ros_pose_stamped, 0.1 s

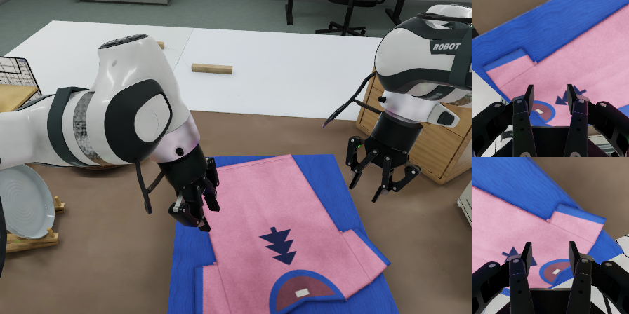R 424 -218 201, -22 20 -96, -64 -77 -2, 47. L 335 89 194, -5 -30 -95, 97 -26 3, 47. Camera -65 20 702, 75 4 -66, 7 -100 2
right_pose: {position: {x: 0.4236, y: -0.2178, z: 0.2014}, orientation: {x: -0.930, y: 0.335, z: 0.137, w: 0.058}}
right_gripper: {position: 0.0473}
left_pose: {position: {x: 0.3348, y: 0.0892, z: 0.1935}, orientation: {x: 0.785, y: 0.599, z: -0.115, w: 0.106}}
left_gripper: {position: 0.0470}

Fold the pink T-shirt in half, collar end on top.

right_pose: {position: {x: 0.4022, y: -0.2045, z: 0.1811}, orientation: {x: -0.908, y: 0.389, z: 0.138, w: 0.070}}
right_gripper: {position: 0.0472}
left_pose: {position: {x: 0.3139, y: 0.0610, z: 0.1800}, orientation: {x: 0.731, y: 0.663, z: -0.110, w: 0.122}}
